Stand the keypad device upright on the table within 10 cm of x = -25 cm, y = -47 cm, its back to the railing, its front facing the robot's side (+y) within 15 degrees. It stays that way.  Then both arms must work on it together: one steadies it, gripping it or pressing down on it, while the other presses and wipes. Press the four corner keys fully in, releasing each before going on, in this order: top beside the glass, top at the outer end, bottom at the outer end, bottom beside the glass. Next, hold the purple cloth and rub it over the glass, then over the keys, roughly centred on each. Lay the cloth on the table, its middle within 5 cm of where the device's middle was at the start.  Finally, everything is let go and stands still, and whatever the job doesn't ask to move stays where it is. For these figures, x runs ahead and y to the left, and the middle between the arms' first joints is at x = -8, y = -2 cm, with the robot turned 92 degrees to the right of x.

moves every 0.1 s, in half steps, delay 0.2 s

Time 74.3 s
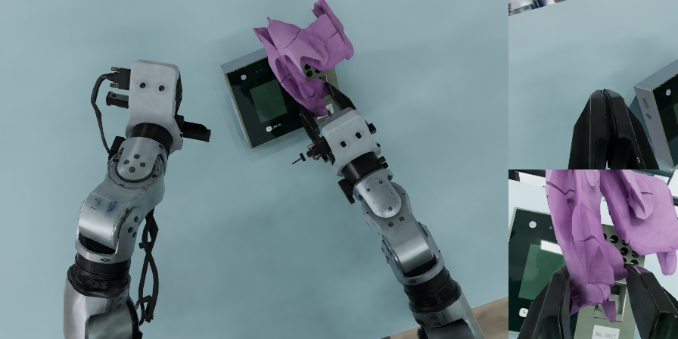C579 R519687313454519587587488548036e560685233 L474677316515550585598501482000e455666238

L480470496507494496500e499502498
L480470498507494498500
L479472500507496498500
L480474498507496498500
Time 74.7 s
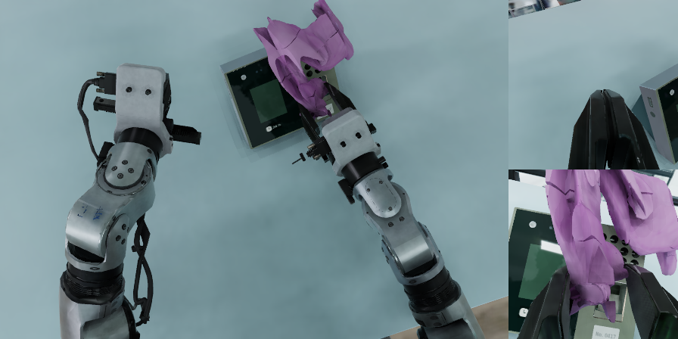C579 R519687313454519587587488548036e560685233 L471675314514550586599500484000e454666238

L484474499507496498500
L488476498507496498500
L490476499507496498500
L490476499507498498500
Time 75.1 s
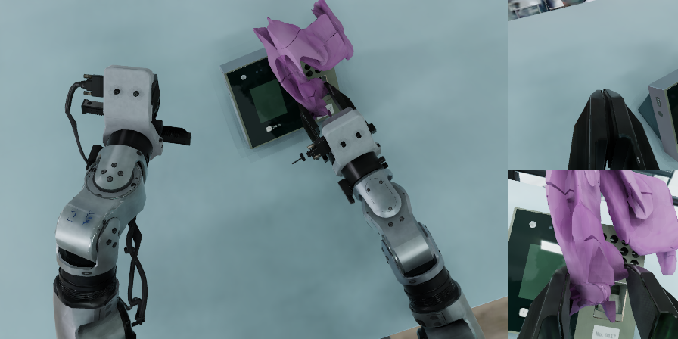C579 R519687313454519587587488548036e560685233 L468674314511550586599501487000e453666237

L489478501507498498500
L489478501507498498500
L492478500507498498500
L492478500507498498500
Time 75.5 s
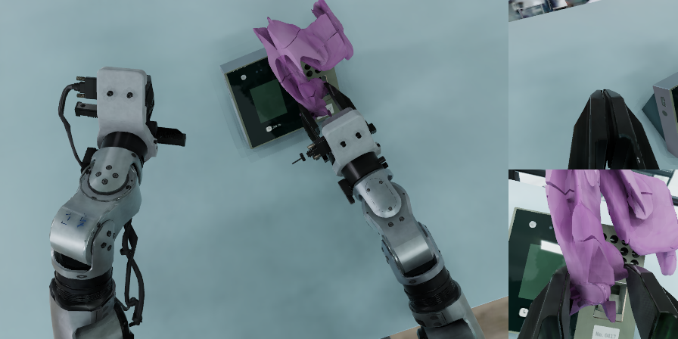C579 R519687313454519587587488548036e560685233 L467673313509550586599501489000e453666237

L492478500507498498500
L492478500507498498500
L490478499507498498500
L491478502507498498500
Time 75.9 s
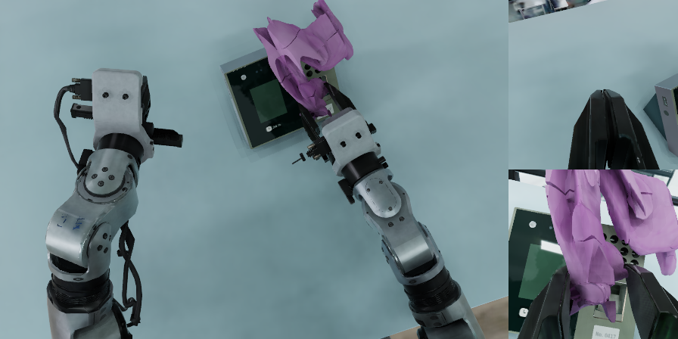C579 R519687313454519587587488548036e560685233 L466672313509549587599501489000e452666236

L489478501507498498500
L492478500505498497500
L492478500507498498500
L496480501507498498500
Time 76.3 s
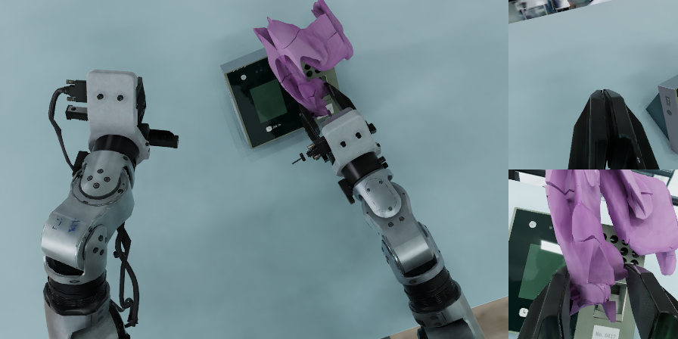C579 R519687313454519587587488548036e560685233 L464672312508549587600501490000e452665236

L499478504507500498500
L499480504507500498500
L499482504507500498500
L499480504507500498500
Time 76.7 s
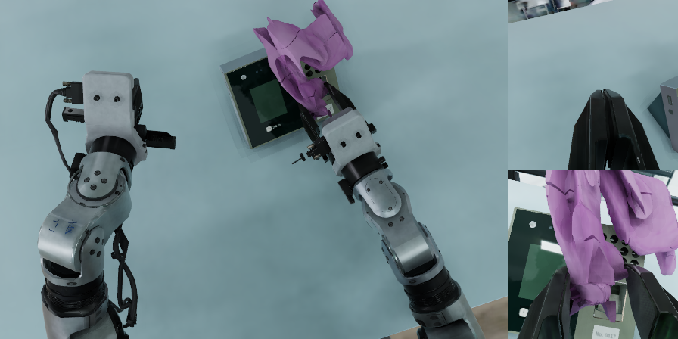C579 R519687313454519587587488548035e560685233 L464672312507550587600501491000e451665236

L501482504507500498500
L501488502
L499492502
L499496502
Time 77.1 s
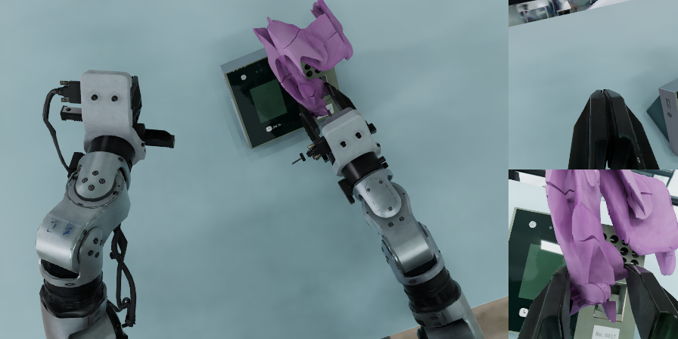C579 R519687313454519587587488548035e560685233 L463670312508547588600501491000e451665236

hold
R494508471490494499490
R491516441480490498490
R483514426476486497490
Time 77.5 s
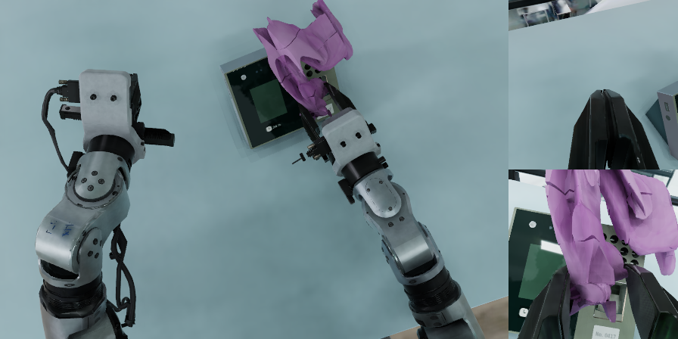C579 R519688312455521587587488548035e561685232 L464669312508547588600500491000e451665236

R475512423473482498490
R472516420471482498490
R474518427473484498490
R460518432478482496490
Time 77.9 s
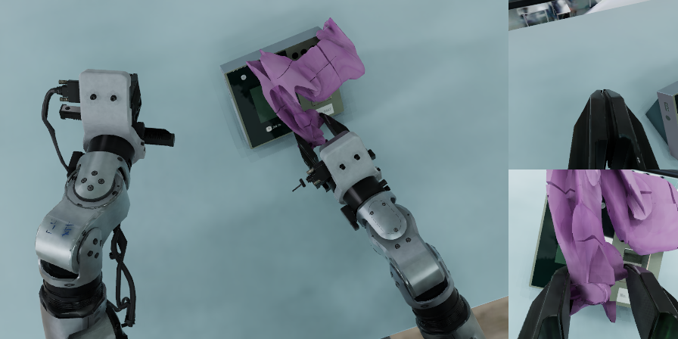C579 R517690299449535578582495556035e562686228 L464669312508547588600500491000e451665236

R447518434483478495490
R443518439485478493490
R436514449489476495490
R426512455490476493490
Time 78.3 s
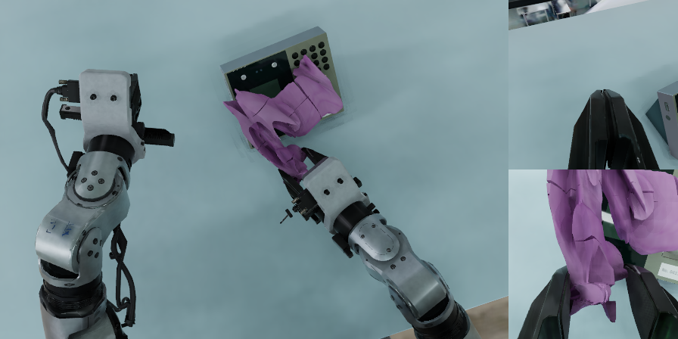C579 R510693289442545568576499565035e561686228 L464669312508547588600500491000e451665236

R423514458492476493490
R423520458490476491490
R424524460490476491490
R426520463490476491490
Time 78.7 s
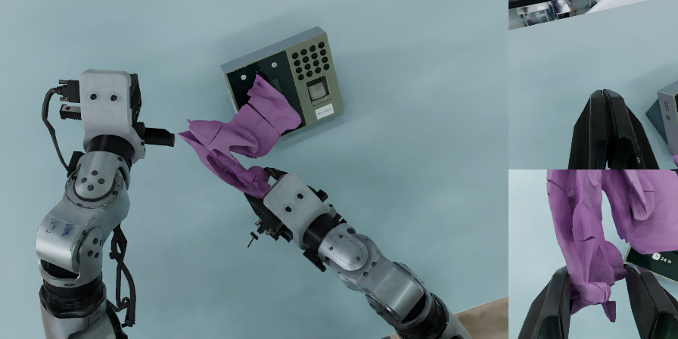C579 R497694282435549558566499575035e555686233 L464669312508547588600500491000e451665236

R426522463490478491490
R424520462490478491490
R426520463492478491490
R438534456492472485490
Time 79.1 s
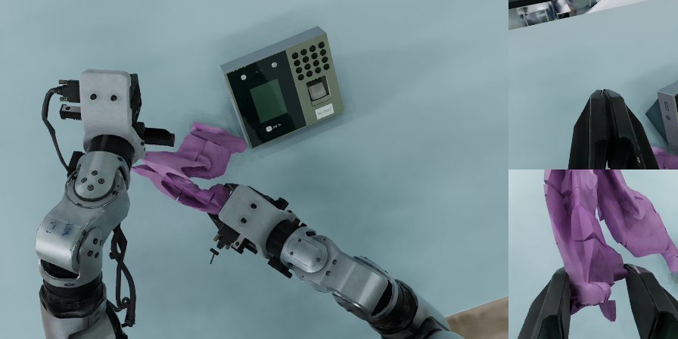C579 R483696277430554546555500584035e548685237 L464669312508547588600500491000e451665236

R453544454491468483490
R467534463491476487490
R488532469492482491490
R504532474492486491490
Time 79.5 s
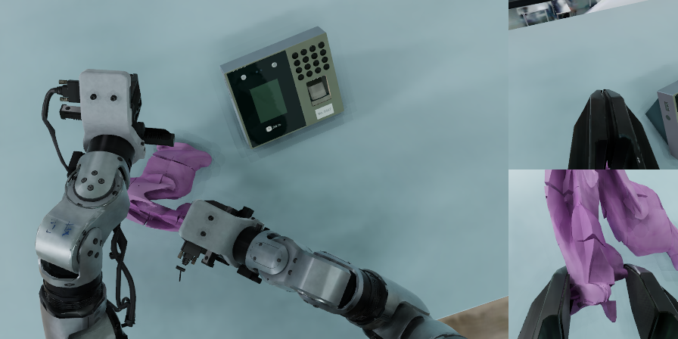C579 R475701271429562533542499591035e543684241 L464669312508547588600500491000e451665236

R508530475494486492490
R505526476495488494490
R504520480495490496490
R498512485496492499490
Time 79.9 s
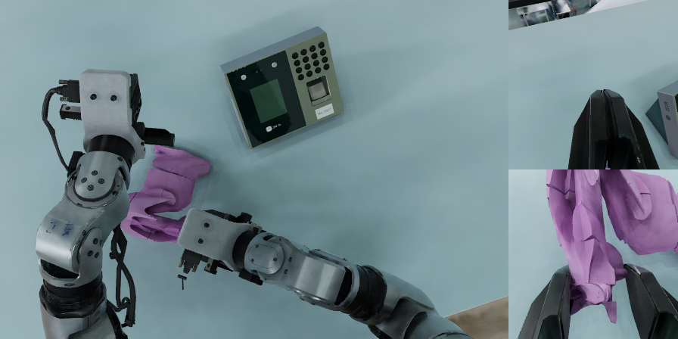C579 R477706269431567528536499593035e544684242 L464669312508547588600500491000e451665236

R498510487
R499510489
R501512490
R501512490
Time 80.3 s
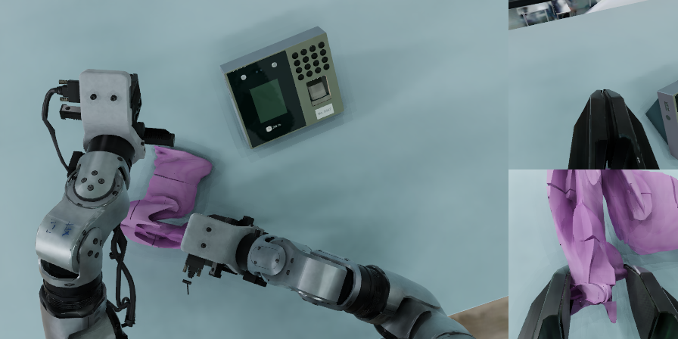C579 R478709267431568524533499595035e546684242 L464669312508547588600500491000e451665236

R501512490
R498508491
R497504495499500502540
R497502497500500500540
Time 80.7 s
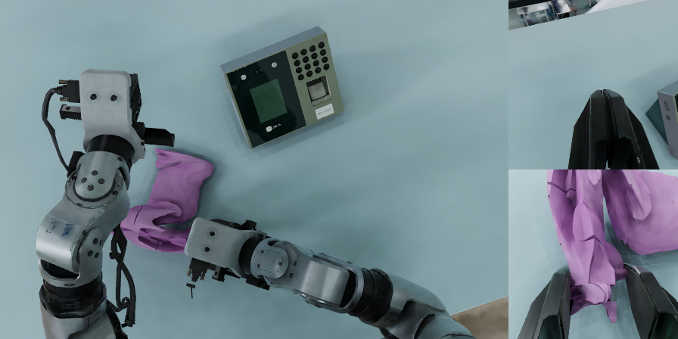C579 R478711266430568523532500595035e548684241 L464669312508547588600500491000e451665236

R499502498500500500540
R499502498500500500520
R499502498500500500506
hold
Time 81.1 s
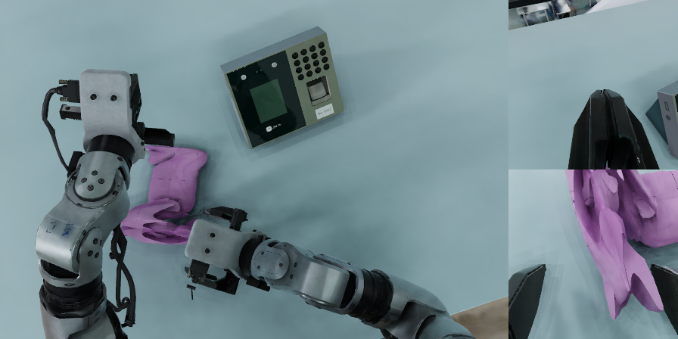C579 R478711265430568523532501595081e548684241 L464669312508547588600500491000e451665236

hold
hold
hold
hold
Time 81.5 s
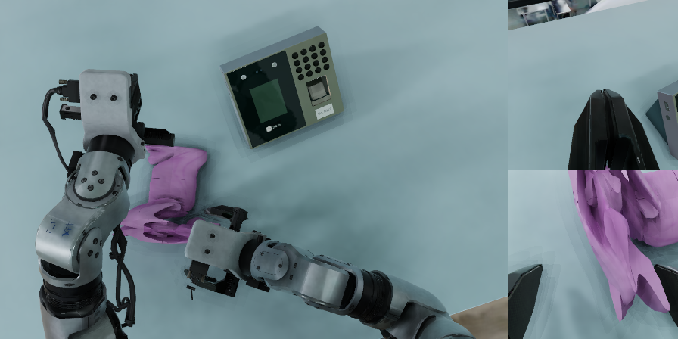C579 R478711265430568523532501595081e548684241 L464669312508547588600500491000e451665236

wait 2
R506486506
R513472512501500502500
R522444511503500511500
R527426506504500520500
R534414504507502525500
R542410506507504525500
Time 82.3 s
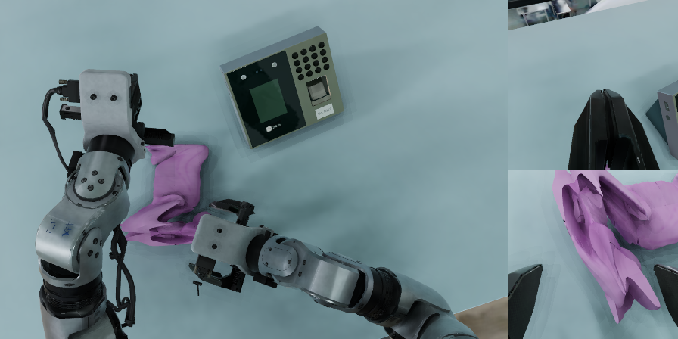C579 R481704267427564526533500594081e550684241 L464669312508547588600500491000e451665236

R550410513509508526500
R557412517510510524500
R538442512506508516500
R517472505502502507500
